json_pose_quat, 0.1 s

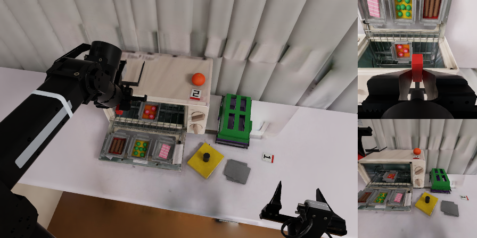R 244 -261 224, 99 -9 -7, 8 100 -3, 84. L 419 216 249, 43 1 -90, -2 100 1, 16. Camera 47 -2 793, 53 8 -84, 14 -99 0
{"right": {"position": [0.244, -0.261, 0.224], "rotation": [0.681, 0.019, 0.731, -0.041], "gripper": 0.084}, "left": {"position": [0.419, 0.216, 0.249], "rotation": [0.219, -0.008, 0.976, 0.005], "gripper": 0.016}}

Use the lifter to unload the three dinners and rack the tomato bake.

{"left": {"position": [0.444, 0.214, 0.249], "rotation": [0.221, -0.002, 0.975, 0.001], "gripper": 0.002}}
